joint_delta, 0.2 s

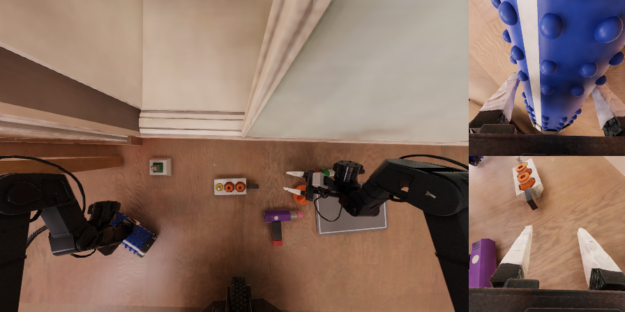R joints -2 134 -56 -68 69 -50, 242 -200 71, 11 92 -38, 91 -25 -34, 52. L joints 15 130 -31 -45 -2 -51, 35 428 60, -46 15 -88, 72 -51 -47, 76. Camera 357 7 605, -3 0 -100, -1 -100 0

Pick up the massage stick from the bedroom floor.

R459489515477508573501 L503546472503503511466
